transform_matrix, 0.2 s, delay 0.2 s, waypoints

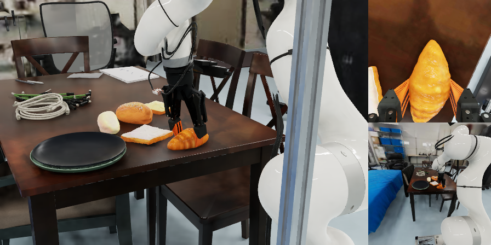R 623 -73 23, 7 -19 -98, -93 -37 0, 65. Camera -499 533 508, 84 -44 -32, -46 -89 0
matrix: 0.363 -0.929 0.071 0.623 -0.910 -0.370 -0.189 -0.073 0.202 0.004 -0.979 0.023; gripper: 0.065

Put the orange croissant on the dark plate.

matrix: 0.356 -0.931 0.074 0.623 -0.913 -0.364 -0.186 -0.077 0.200 -0.001 -0.980 0.023; gripper: 0.023
